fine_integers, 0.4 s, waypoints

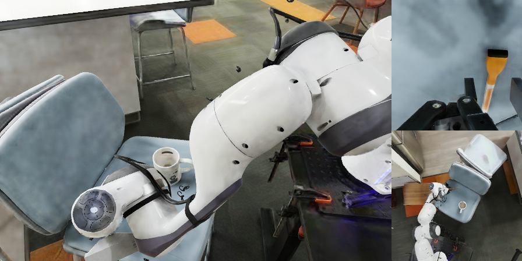R 719 162 46, 23 -41 -88, 86 52 -2, 36. Camera 467 521 750, 3 -74 -68, -100 -9 4
71902,16231,4591,13222,23536,-3505,3574

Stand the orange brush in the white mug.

72621,16147,1837,13301,23429,-3391,3602
